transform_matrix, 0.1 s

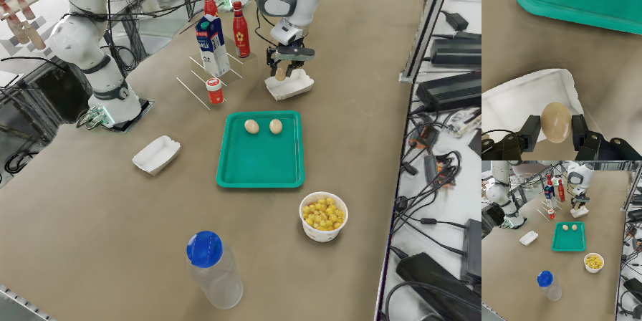R 549 306 88, -29 9 -95, -86 -47 22, 40. Camera 880 -597 728, -35 55 -76, 90 41 -12
matrix: 0.425 -0.858 -0.288 0.549 -0.880 -0.467 0.090 0.306 -0.212 0.215 -0.953 0.088; gripper: 0.040

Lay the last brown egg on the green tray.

matrix: 0.428 -0.857 -0.286 0.551 -0.878 -0.469 0.091 0.306 -0.212 0.212 -0.954 0.092; gripper: 0.039
